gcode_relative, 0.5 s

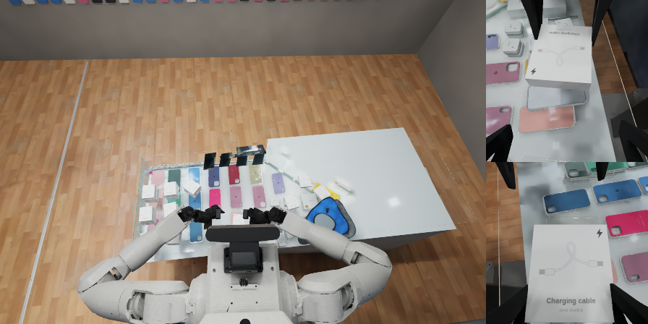R 364 -24 106, 8 71 -69, 99 -13 -2, 65. L 367 95 120, -2 -78 -63, -100 3 -1, 89. Camera 8 3 1411, 48 -2 -88, -3 -100 0

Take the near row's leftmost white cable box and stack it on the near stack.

T1 G91 G1 X-0.6 Y16.5 Z1.5 A-0.2 B-0.2 C4.4 S59.8
T2 G91 G1 X0.0 Y0.0 Z0.0 A0.0 B0.0 C0.0 S89.5
